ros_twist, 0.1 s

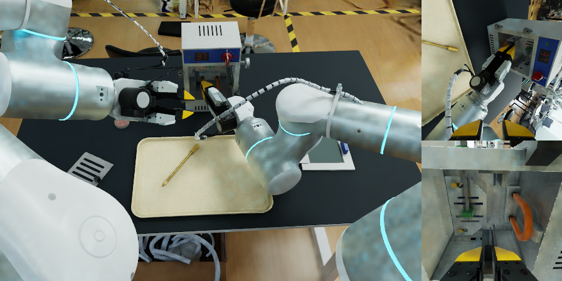R 870 12 116, 93 37 0, -1 0 -100, 9. L 644 51 268, 46 -66 -60, 73 -11 68, 22. Camera 76 26 857, 62 -3 -79, -4 -100 1

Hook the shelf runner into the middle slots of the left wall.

right_twist: {linear: {x: 0.016, y: 0.001, z: -0.003}, angular: {x: 0.00, y: 0.00, z: 0.00}}
right_gripper: {position: 0.000}
left_twist: {linear: {x: 0.000, y: 0.000, z: 0.000}, angular: {x: 0.00, y: 0.00, z: 0.00}}
left_gripper: {position: 0.022}
